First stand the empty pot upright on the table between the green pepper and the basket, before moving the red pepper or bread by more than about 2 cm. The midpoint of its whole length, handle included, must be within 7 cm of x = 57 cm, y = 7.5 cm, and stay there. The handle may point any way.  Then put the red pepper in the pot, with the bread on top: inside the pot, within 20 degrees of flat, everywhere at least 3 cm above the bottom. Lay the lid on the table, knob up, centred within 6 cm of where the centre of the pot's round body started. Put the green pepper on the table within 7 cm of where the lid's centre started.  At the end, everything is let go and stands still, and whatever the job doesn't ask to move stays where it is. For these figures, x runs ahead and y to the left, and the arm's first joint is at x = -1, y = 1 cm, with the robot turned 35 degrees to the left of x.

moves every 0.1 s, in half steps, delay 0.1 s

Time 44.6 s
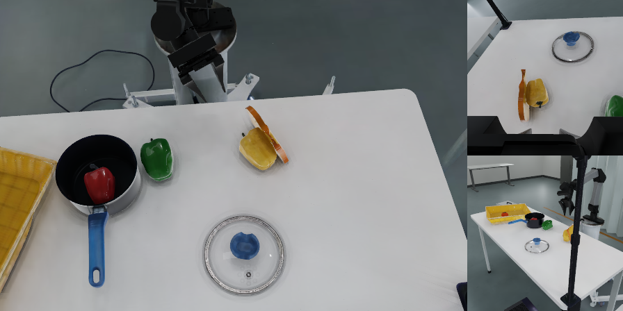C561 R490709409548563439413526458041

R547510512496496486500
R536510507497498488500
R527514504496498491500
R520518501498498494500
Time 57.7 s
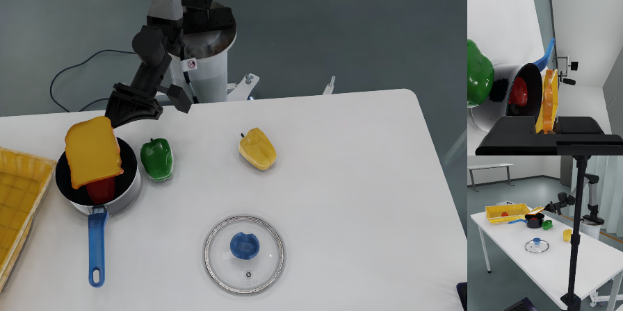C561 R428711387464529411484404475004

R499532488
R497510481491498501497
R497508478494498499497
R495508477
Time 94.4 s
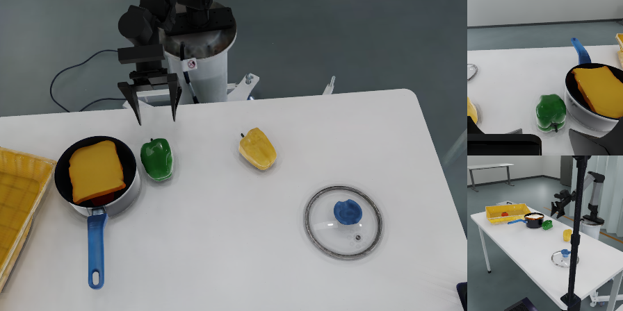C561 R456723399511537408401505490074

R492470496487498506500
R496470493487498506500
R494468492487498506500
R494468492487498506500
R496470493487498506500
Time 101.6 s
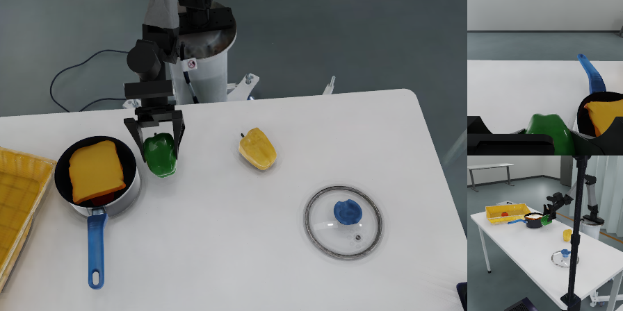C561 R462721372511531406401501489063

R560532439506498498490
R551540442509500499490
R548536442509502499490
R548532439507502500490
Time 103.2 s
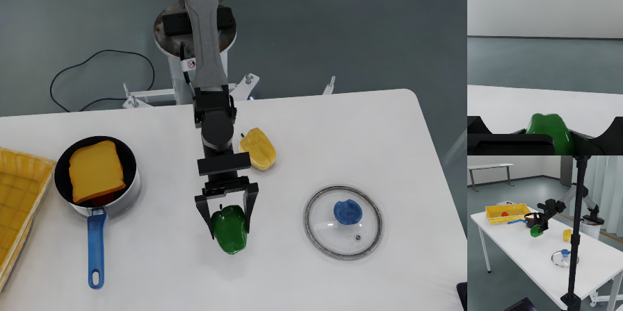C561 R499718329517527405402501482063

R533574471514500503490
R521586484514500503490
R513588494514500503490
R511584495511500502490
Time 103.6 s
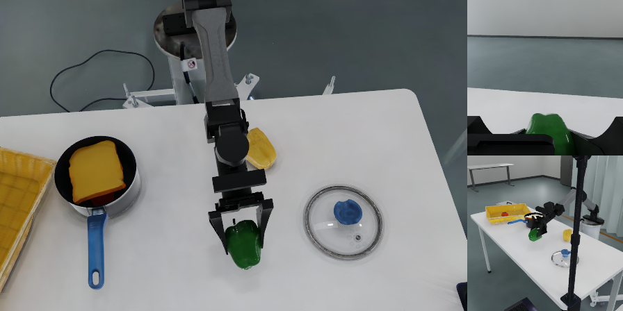C561 R505722323518528406402501482063

R509578496511500502490
R508568497508500502490
R506562498506500501490
R507558500
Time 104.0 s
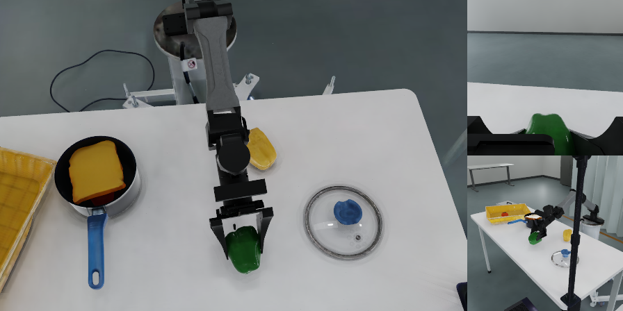C561 R505727323517531406402501482063

R509556499
R509558499
R509562499
R509556499
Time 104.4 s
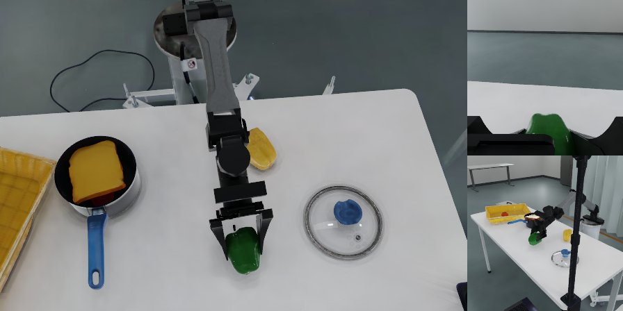C561 R504729323517532407402501483063

R507552500
R507548500
R507548500
R508548502503498501514
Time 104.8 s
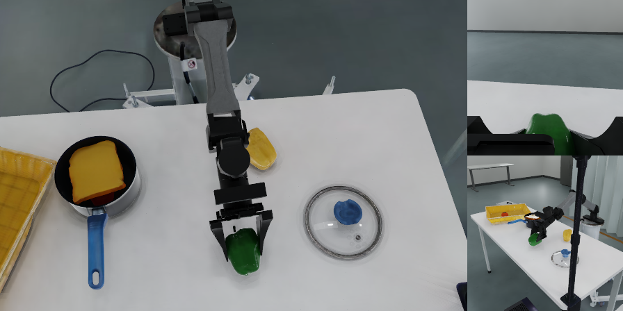C561 R504730322517531407402501483063

R508548502503498501511
R507546503506498501511
R506538506
R503522505
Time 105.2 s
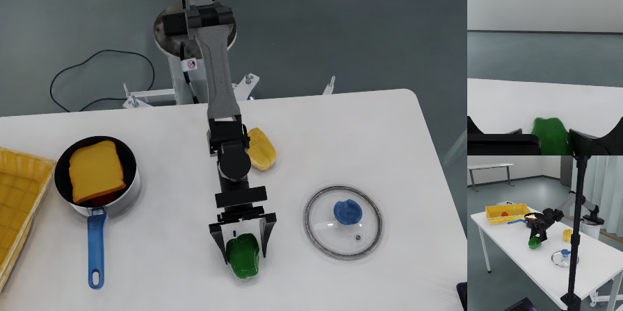C561 R505734322517532407402501482075

R502508503
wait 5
R500468507
R499434513
R496404519
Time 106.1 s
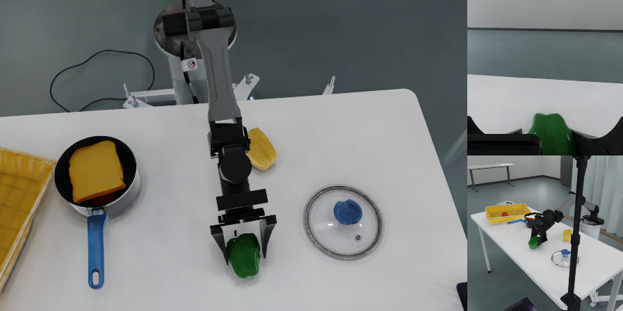C561 R505736323517533407402501482074

R495368525
R495338529494500499500
R496360522492500498500
R495372529493500500500
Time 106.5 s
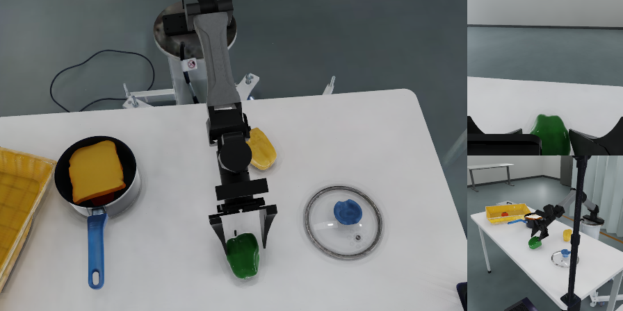C561 R505725326517535408402501482074

R493408543
R488430558
R489448555
R492454542
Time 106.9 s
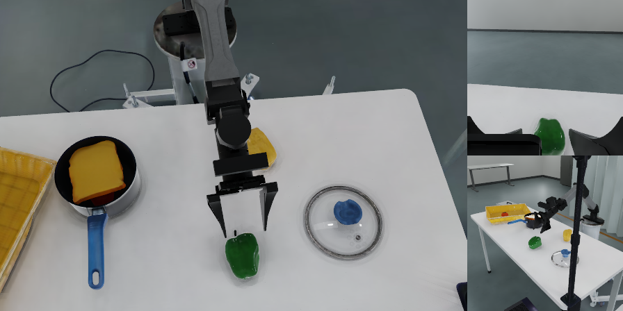C561 R504715331517534408402501482074

R493458529
R494460521494500499500
R495454518492500498500
R496446515489500498500
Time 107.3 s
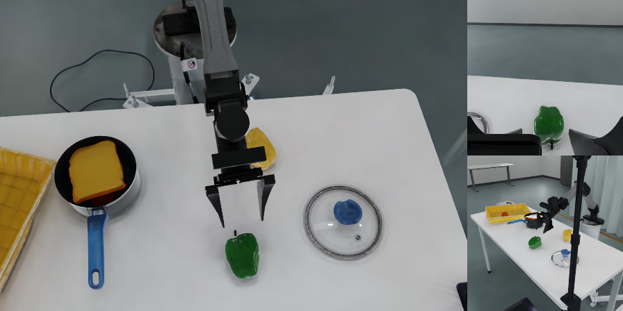C561 R503718336517539409402501482074

R494438513486500497500
R497430507483500497500
R498428501483500497500
R498430497483500497500
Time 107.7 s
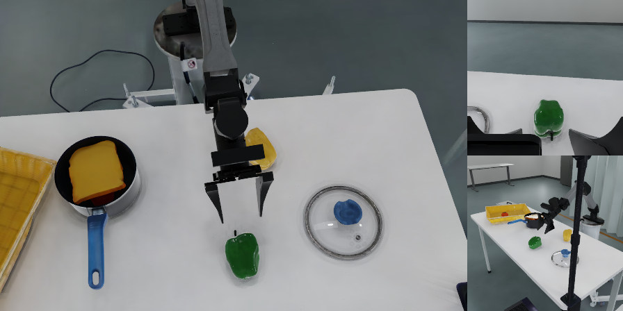C561 R503719339517539410402501482074

R498432497484500498500
R498436497486500497500
R497436499487502499500
R498442497489502498500
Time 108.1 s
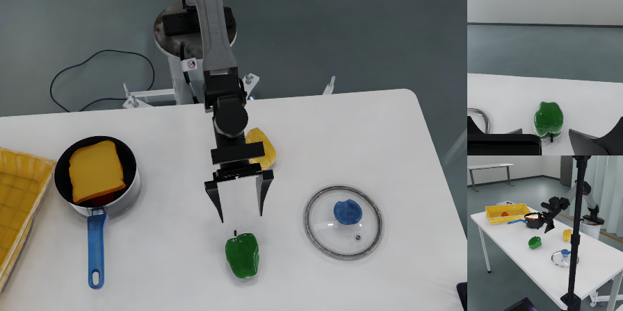C561 R503717339517537409402501482074

R499458498492500498500
R499484498
R499506498
R500514500
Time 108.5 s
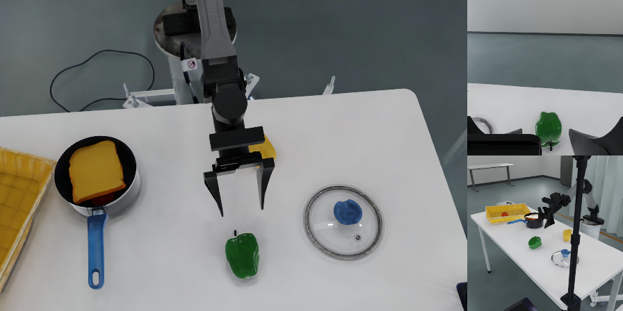C561 R503709338517532407402501482074

R500514500
R500514500
R500514500
R500512500
R500512500
R500512500
R500512500
R500512500
R500510500
R499510498
R499508498
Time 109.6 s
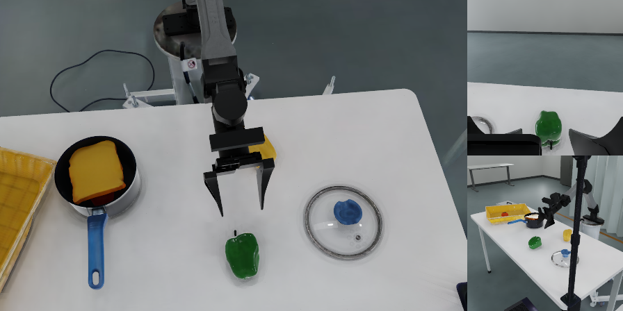C561 R503710339517532407402501482074

R501506497
R502500499
R502496499
R499494498
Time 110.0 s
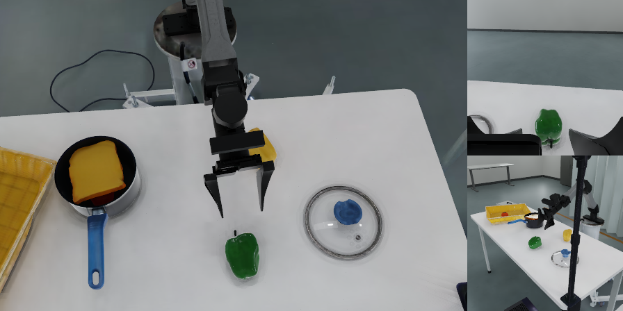C561 R503711338517534407402501482074

R499494498
R500494500
R500496500
hold
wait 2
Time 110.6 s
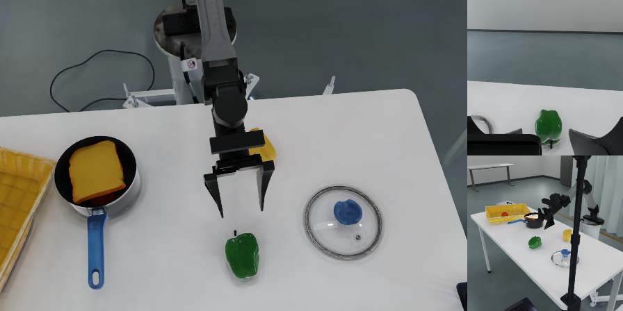C561 R503711338517533407402501482074

hold
hold
hold
hold
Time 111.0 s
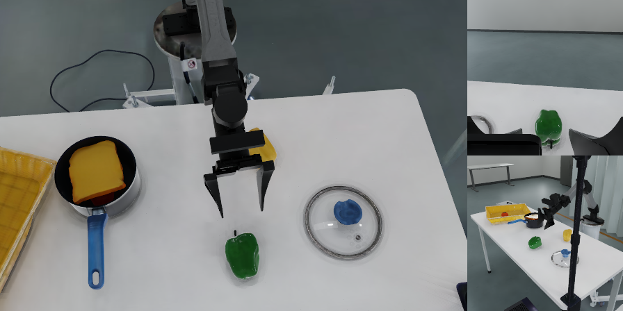C561 R503711338517533407402501482074

hold
hold
hold
hold
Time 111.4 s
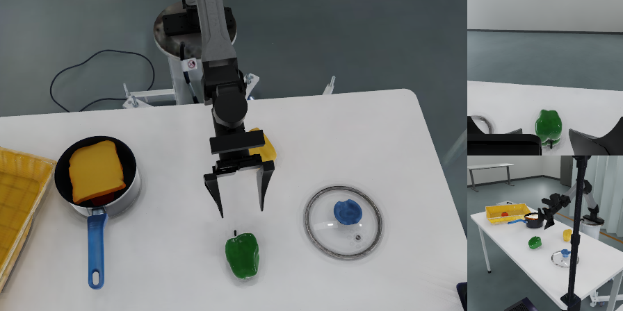C561 R503711338517533407402501482074

done
